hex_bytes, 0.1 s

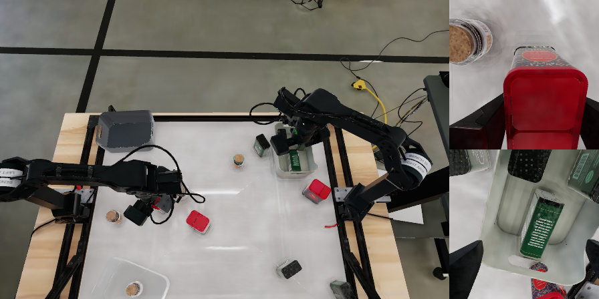R 245 802 349, 2 100 -7, 94 0 35, 79. L -207 847 188, -1 100 0, -51 0 -86, 46. Camera 931, 1 92 40, 100 -2 0

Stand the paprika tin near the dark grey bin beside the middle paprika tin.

71B6F98307DC7B56D20008AC88D8008037F87E592F
